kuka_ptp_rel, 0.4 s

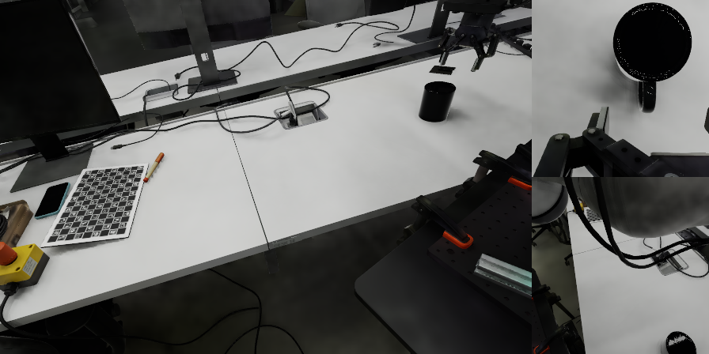R joints -4 70 -63 -84 68 96 9, 462 -446 128, -1 30 -96, 100 4 0, 86. Camera 33 470 523, 68 -35 -65, -55 -82 -13

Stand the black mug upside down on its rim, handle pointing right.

PTP_REL {A1 -0.10, A2 -0.23, A3 0.15, A4 0.02, A5 -0.05, A6 -0.20, A7 0.00}
GRIP(85.8)
